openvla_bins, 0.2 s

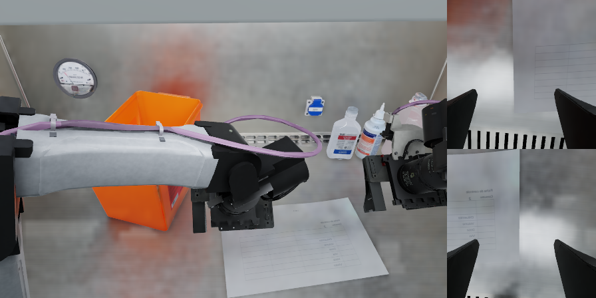R 333 111 609, -5 28 96, 100 -5 7, 86. L 11 141 575, -7 27 96, 100 -4 8, 87. Camera 593, 0 -78 -63

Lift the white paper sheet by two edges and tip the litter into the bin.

done
